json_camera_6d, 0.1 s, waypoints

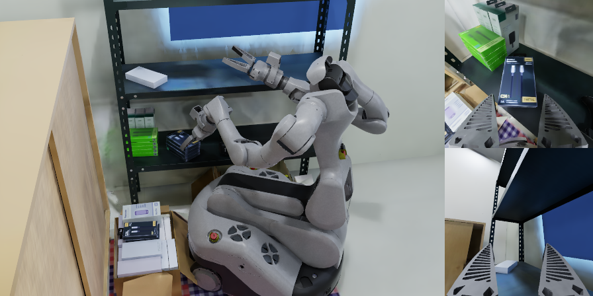R 31 -394 1966, -88 -47 3, 32 -54 78, 118. L -144 -23 2212, -41 44 80, 71 -40 58, 110. Camera 1710, 0 -83 -56
{"right": {"position": [0.031, -0.394, 1.966], "rotation": [0.350, -0.699, -0.623, 0.318, -0.537, 0.781], "gripper": 0.118}, "left": {"position": [-0.144, -0.023, 2.212], "rotation": [-0.570, -0.808, 0.148, 0.713, -0.397, 0.578], "gripper": 0.110}}

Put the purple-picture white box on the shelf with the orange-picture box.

{"right": {"position": [0.031, -0.394, 1.966], "rotation": [0.350, -0.699, -0.623, 0.320, -0.536, 0.781], "gripper": 0.120}, "left": {"position": [-0.145, -0.023, 2.212], "rotation": [-0.565, -0.813, 0.143, 0.715, -0.395, 0.577], "gripper": 0.112}}
